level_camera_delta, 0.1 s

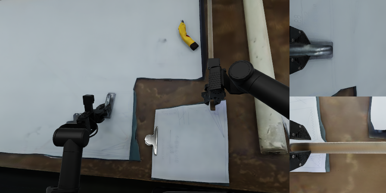R 125 909 360, 0 100 5, 99 0 -10, 24. L -429 956 407, 10 73 68, 99 0 -15, 22. Camera 990, -20 89 41, 98 22 0

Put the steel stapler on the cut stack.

R500500500500500500476 L509457487501503500478
